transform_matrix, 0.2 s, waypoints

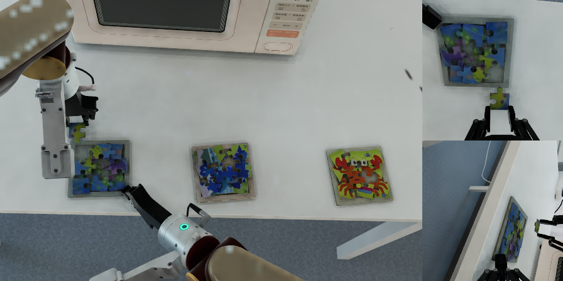R 406 92 13, 58 57 -58, 45 36 82, 0. L 531 188 40, 1 0 -100, -8 100 0, 27. Camera 168 12 892, 36 -8 -93, -1 -100 8
right matrix: -0.674 0.455 0.582 0.406 0.737 0.358 0.573 0.092 0.052 0.816 -0.576 0.013; gripper: 0.000
left matrix: -0.997 -0.076 0.011 0.531 -0.076 0.997 -0.002 0.188 -0.011 -0.003 -1.000 0.040; gripper: 0.027

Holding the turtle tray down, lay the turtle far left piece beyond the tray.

right matrix: -0.674 0.458 0.579 0.406 0.736 0.362 0.571 0.092 0.052 0.812 -0.582 0.013
left matrix: -0.990 -0.072 0.121 0.603 -0.073 0.997 -0.009 0.198 -0.120 -0.018 -0.993 0.028; gripper: 0.021
